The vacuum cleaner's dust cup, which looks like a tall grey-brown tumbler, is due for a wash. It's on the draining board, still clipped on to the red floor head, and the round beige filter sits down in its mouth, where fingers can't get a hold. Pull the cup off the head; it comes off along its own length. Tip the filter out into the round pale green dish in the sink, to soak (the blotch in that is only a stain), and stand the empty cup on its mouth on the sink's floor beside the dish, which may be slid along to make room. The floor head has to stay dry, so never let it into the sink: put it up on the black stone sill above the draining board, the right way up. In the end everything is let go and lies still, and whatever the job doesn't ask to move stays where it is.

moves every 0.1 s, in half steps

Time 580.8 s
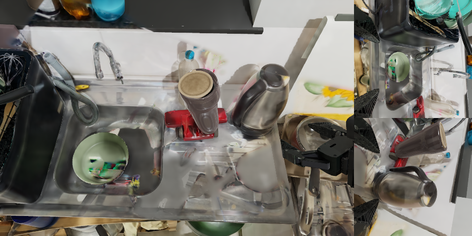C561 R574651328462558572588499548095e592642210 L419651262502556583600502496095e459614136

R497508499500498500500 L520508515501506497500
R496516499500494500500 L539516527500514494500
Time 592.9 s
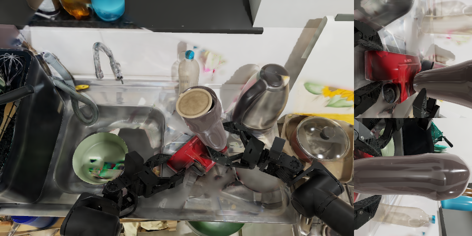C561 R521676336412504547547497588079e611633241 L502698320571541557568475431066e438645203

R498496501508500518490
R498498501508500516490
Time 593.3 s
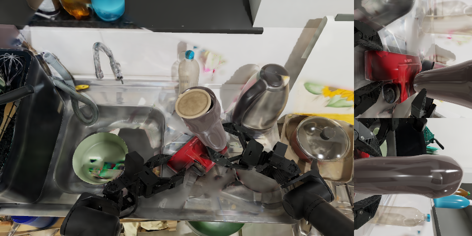C561 R521676336412495547547498588079e605637242 L502698320571541557569475432067e437645203

L496498501
hold
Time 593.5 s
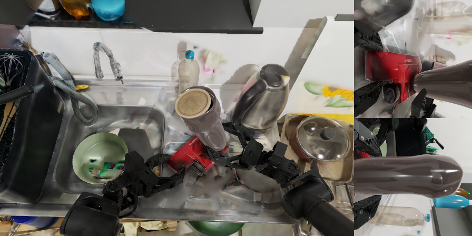C561 R521676336412494547547498588079e604637242 L501698320571541557569476432067e437645204

hold
R496490501
R495480504
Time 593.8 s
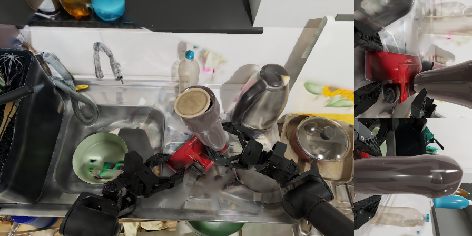C561 R520675336412495547547498588079e605637242 L501698321571541557569476432067e437645204

R493474504
R491470505 L501506496
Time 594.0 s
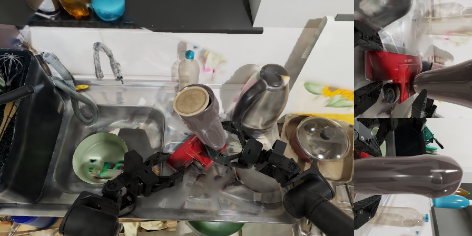C561 R520674336412495547547498588079e607636241 L501697321571540558569476432067e437644204

R491464505 L502508493
R492460507 L502510493
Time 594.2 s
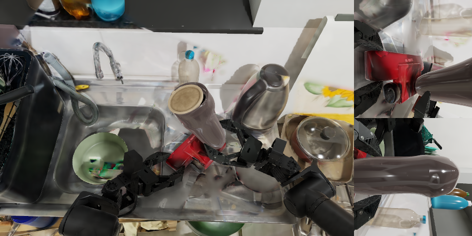C561 R518670337412494547547498588079e608635241 L500698321570542557569476432067e437644204

R491456509 L503508491
R487466504 L508490499
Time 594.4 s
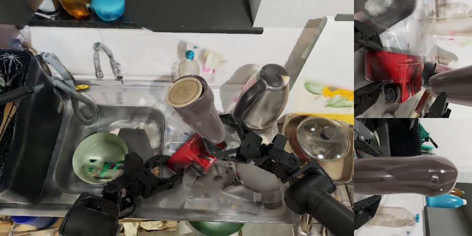C561 R517665338412493547547497588079e610634242 L500700320571543557569475432066e437644203

R499464496 L508488504
R513464489498502501490 L505492503
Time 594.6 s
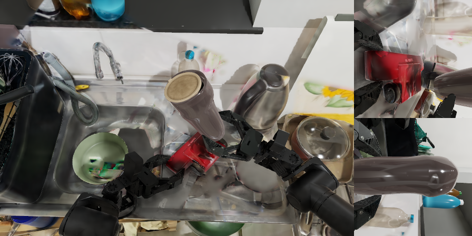C561 R517659338412492547548497588079e613632241 L501699320571542557569475432066e436644203

R541484478498504501490e531484466 L503494503
R556502466498504501490 L503494503
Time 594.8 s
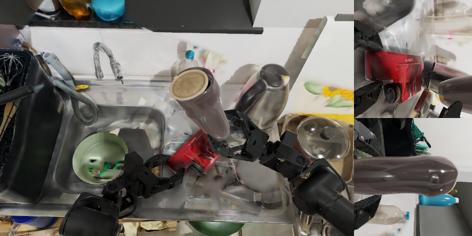C561 R521657336413491549549498587079e616631238 L501699320571542557569476432066e436644204

R568512465497506503490 L501492504490502489490e491496516
R568514463 L499488503479502475490e491494528
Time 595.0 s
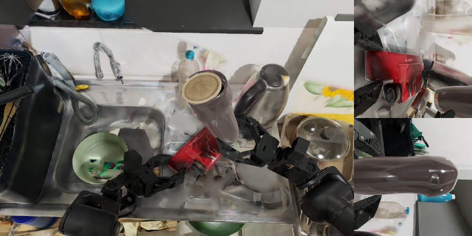C561 R528656333414489550551499586079e618629234 L502697320575540554566467432066e436644205

R568514463498504501490 L485486507475496477490
R568514465499504503490 L482482508474490479490
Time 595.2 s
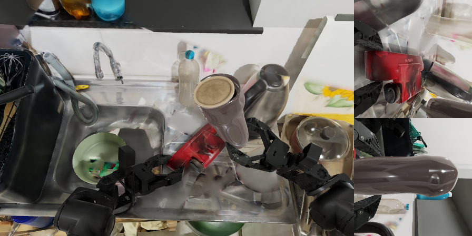C561 R533656331415488551552499586079e620627232 L501697320577539551564458436066e435644207

R566514465497504503490 L489470510476484479490
R567518467496506501490 L491464509477480480490
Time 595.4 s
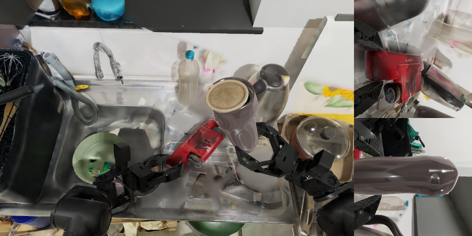C561 R541656327416485553554500584079e623626228 L500693321577537552564445446066e437644207

R556514471e511490463 L491466505475478481490
R544516475496502499490e506494468 L491466503475478481490
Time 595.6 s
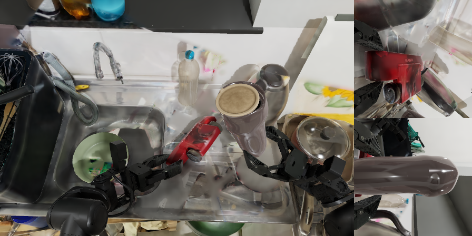C561 R545656325417485553554500584079e624625226 L500691321575537554564439454066e438645207

R528512484 L491462503476478479490
R516512486 L491460503478478480490e518506490
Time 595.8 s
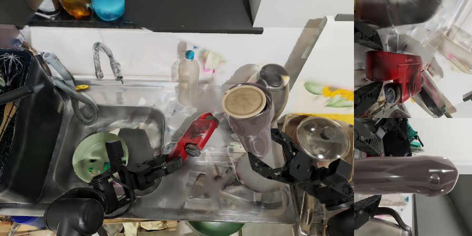C561 R548656324418485554555501584079e624624224 L499686321573537557562428467066e441646205

R511510490 L491458503480476479490e519506481
R510510492 L491456503483474480490
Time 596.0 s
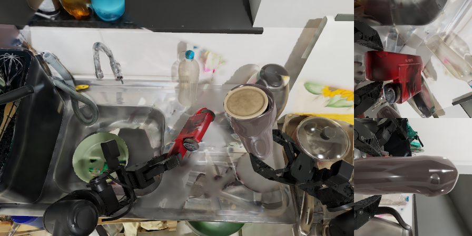C561 R549656323418485555555501583079e624624223 L498681322571536561559422478066e444646204

R510510492 L494450502489472479490
R510510492 L496442501492470477490
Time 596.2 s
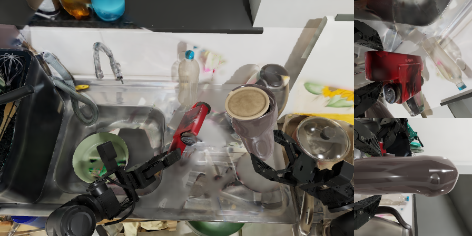C561 R550656323418485554555501583079e625624223 L498676323567533567555417486066e449648200

R512510492 L496442499493468479490e540504449
R512510492 L497440499495468479490e532500445
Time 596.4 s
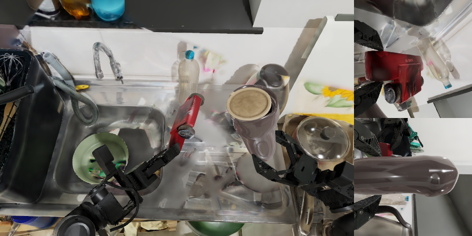C561 R551656322418485554555501584079e625623223 L497670324562530573550414493066e453648197

R509510495 L501442496496470480490
R503510497 L507442496495470479490
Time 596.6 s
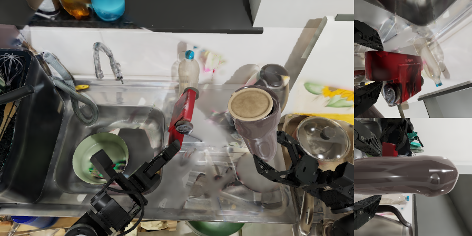C561 R552656322418485555555501583079e625623223 L497663324554527580544410501066e459648191

R501510497 L499432503498470482490e540494457
R501510497 L499430504499474484490e514494466
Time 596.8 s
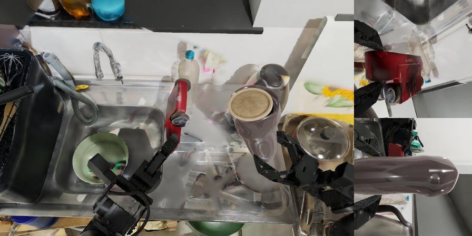C561 R552656322418485555555501583079e625623223 L496658325547525585539408506066e463648188

R501508496 L508454499501488491490
R501508496 L509456501500494494490
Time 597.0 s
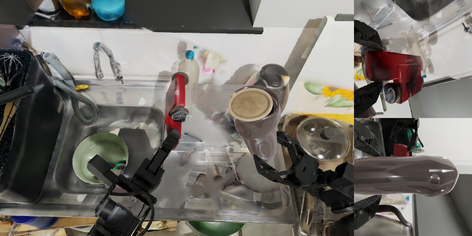C561 R552657322417485555555501583079e625623223 L496651325543523587534406508066e464647186

R499506498 L499444509500490494490e493502504
R499504498 L500432513504490494490e484502508
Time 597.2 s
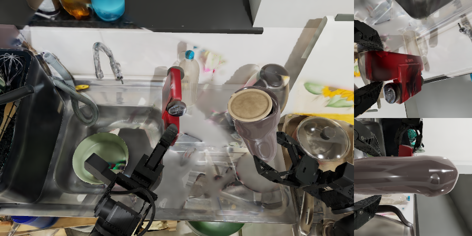C561 R552657322417486555555501584079e625623223 L495645326539522589531405509066e464647186

L504438513504496499490
L501434516502498499490
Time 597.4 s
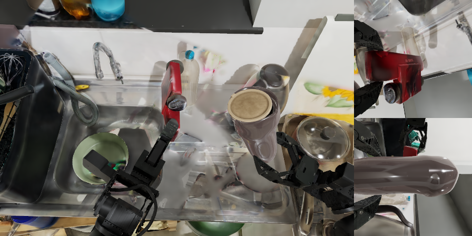C561 R552657322417486554555501584079e625623222 L495640328538522590531405510066e462648188

L496426520506496498490e478504535
L498446513e461502523
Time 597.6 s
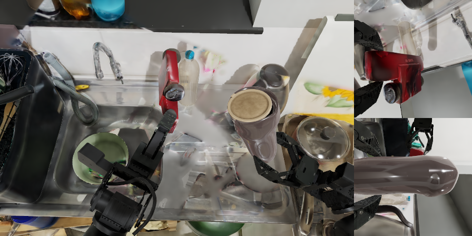C561 R552657322417486554555501584079e625623222 L494634329536520591529405509066e462648190

L503464509
L503466509501500502490
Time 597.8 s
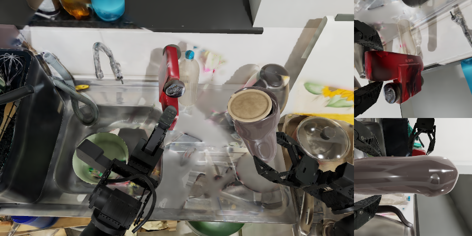C561 R552657322417486554555501584079e625623222 L494630331536520591530405509066e459648193

L499460511
L503466508504500499490e456498519
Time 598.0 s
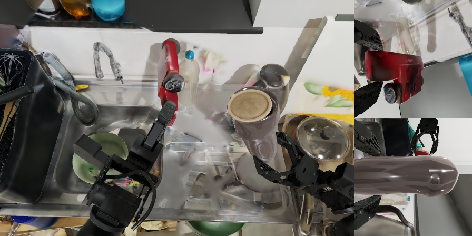C561 R552657322417486554555501584079e625623222 L494627331536520591530405509066e459648195

L500474506e442496515
L503484503
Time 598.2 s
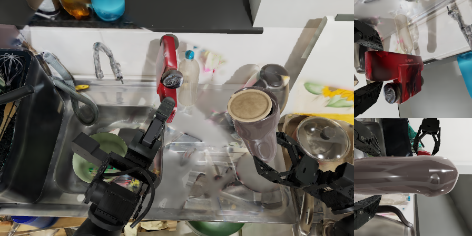C561 R552657322417486554555501584079e625623222 L494624332536518592528404508066e453648197

L505484503503500501490
L501486504e464494512
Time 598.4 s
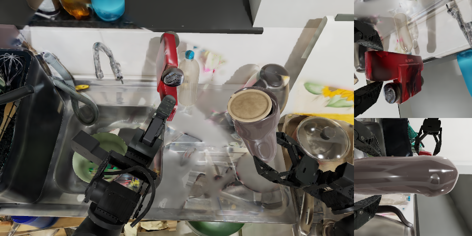C561 R552657322417486554555501584079e625623222 L494623333535518592528404508066e451648198

L501488504e450492515
L503490501
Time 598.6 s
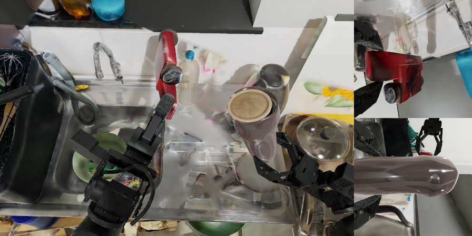C561 R552657322417486554555501584079e625623222 L494622333535518592528404508066e447647199

L504488501
L501492502
